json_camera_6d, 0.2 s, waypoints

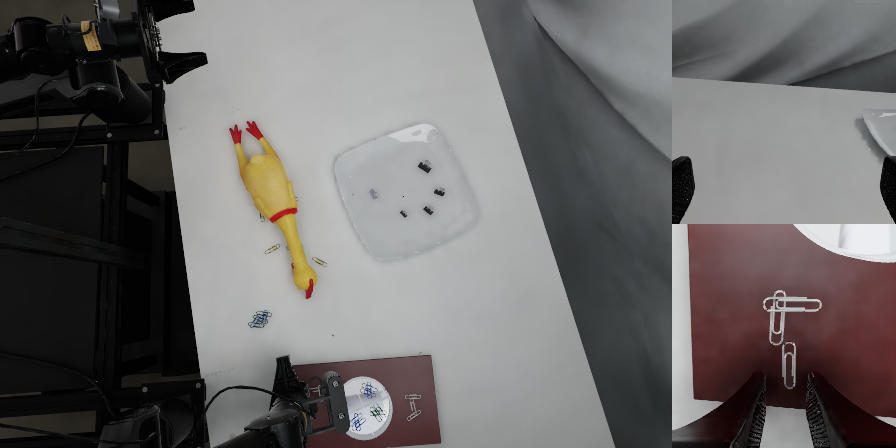R -71 307 686, -1 20 98, 18 97 -19, 22. L -233 -312 633, 95 -22 23, 27 94 -23, 100. Camera 757, 0 -19 -98
{"right": {"position": [-0.071, 0.307, 0.686], "rotation": [0.984, -0.171, 0.049, 0.177, 0.965, -0.193], "gripper": 0.022}, "left": {"position": [-0.233, -0.312, 0.633], "rotation": [0.163, -0.281, -0.946, 0.268, 0.935, -0.232], "gripper": 0.100}}

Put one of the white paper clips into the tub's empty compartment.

{"right": {"position": [-0.065, 0.307, 0.694], "rotation": [0.985, -0.166, 0.038, 0.171, 0.966, -0.192], "gripper": 0.022}, "left": {"position": [-0.233, -0.312, 0.633], "rotation": [0.163, -0.281, -0.946, 0.268, 0.935, -0.232], "gripper": 0.100}}
